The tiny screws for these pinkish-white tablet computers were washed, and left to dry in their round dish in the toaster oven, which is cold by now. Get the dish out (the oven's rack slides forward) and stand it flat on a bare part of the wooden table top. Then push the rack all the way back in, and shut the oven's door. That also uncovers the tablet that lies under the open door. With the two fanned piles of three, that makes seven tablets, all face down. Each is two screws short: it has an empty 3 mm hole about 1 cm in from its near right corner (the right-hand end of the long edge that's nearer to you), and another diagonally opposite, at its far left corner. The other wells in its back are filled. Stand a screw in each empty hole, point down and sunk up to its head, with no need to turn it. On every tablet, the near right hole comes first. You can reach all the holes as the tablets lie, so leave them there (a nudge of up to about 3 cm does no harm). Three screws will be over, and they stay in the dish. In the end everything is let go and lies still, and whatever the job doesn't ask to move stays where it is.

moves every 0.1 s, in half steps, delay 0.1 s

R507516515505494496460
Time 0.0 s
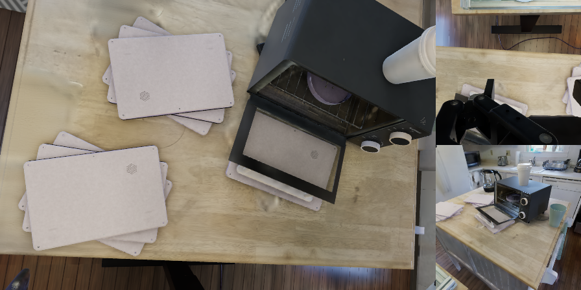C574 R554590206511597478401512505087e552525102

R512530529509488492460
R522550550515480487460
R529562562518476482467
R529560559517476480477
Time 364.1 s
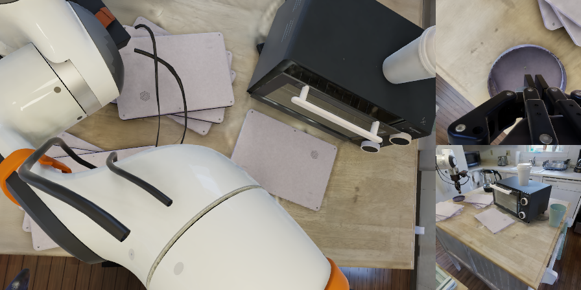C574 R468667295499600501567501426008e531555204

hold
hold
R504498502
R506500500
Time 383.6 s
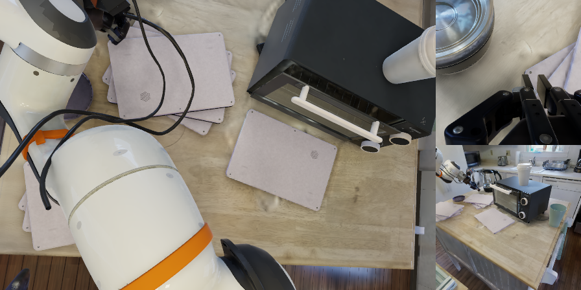C574 R496669333555575537554502416014e516581209

R505504488
R506508492
R505510496
R503508500
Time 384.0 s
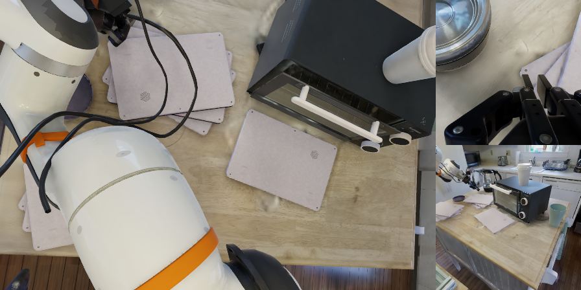C574 R496668331554576537555501417014e517578208

R500504503
R498500504
R500498506
R500498506
R500498506
R498498504
R498498504
R498498504
R498498504
R498500504
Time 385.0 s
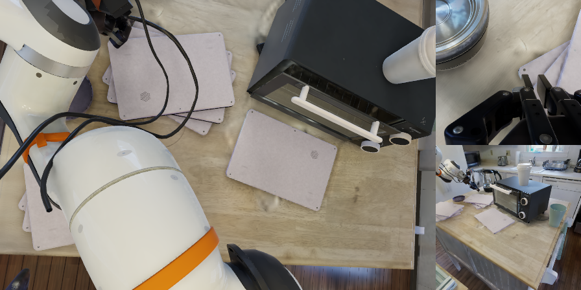C574 R497669331554576536555500417014e517578208

hold
hold
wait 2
R490496488501504504494
R480488477502510511494
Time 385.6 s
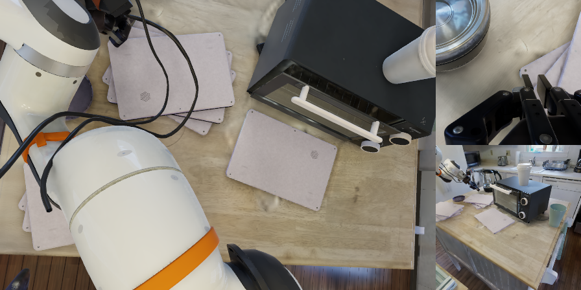C574 R497668331554576536555501417013e517578208

R464486455502518524500
R453484435502526533500
R445484418498530538500
R446486406497532539500
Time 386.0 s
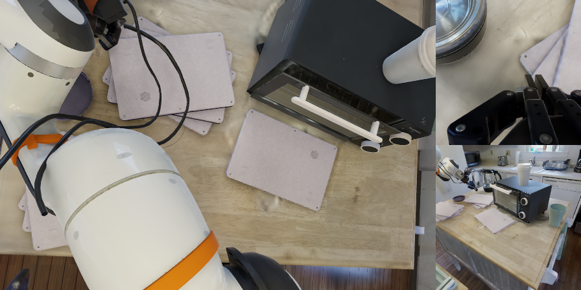C574 R491668328549580534547508412008e517576208

R449488401495534541500
R453490398495536541500
R454490397494536539500
R454490397493536538500
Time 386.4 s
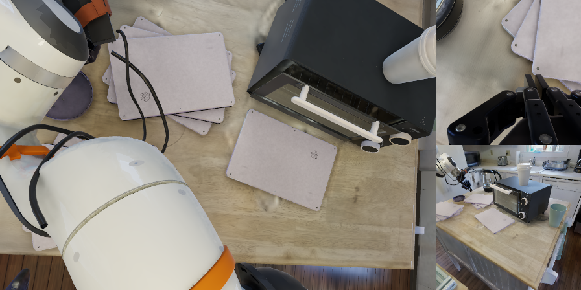C574 R482668318537589526529515406008e518568205

R454488394492536536500
R454488394490538535500
R454488394489538533500
R454486394489538533500
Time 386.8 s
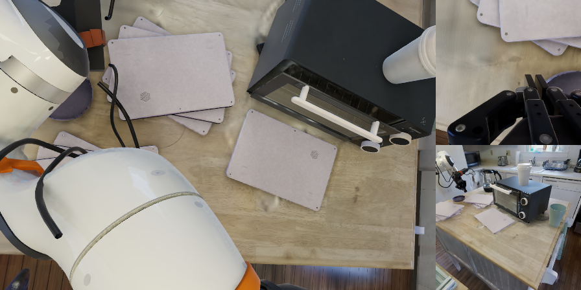C574 R473667307524596517508515401008e521561203

R457486400489536530500
R465486406488534526500
R472488416488528520500
R485488434493518514500
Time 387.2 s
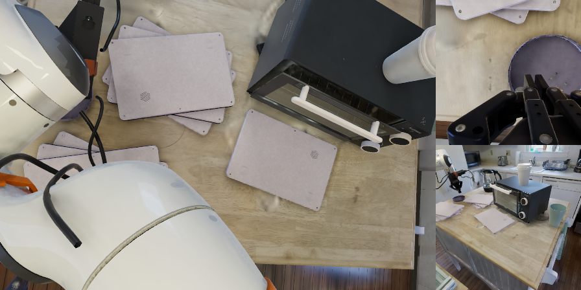C574 R465667297511599508488509401008e523556201

R490492443493516511500
R490496445495514510500
R490496448494512508500
R491496450494510508500
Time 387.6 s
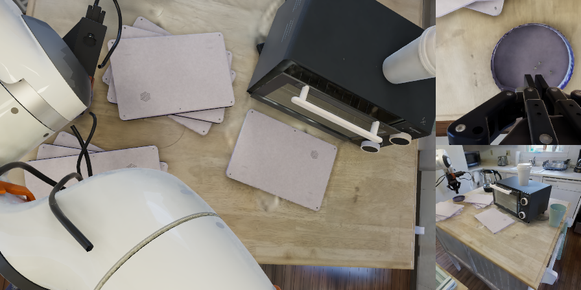C574 R463667292506600505480506402008e524554200

R491494452495510507500
R493494456495510507500
R493494456495510507500
R495492454495508507500
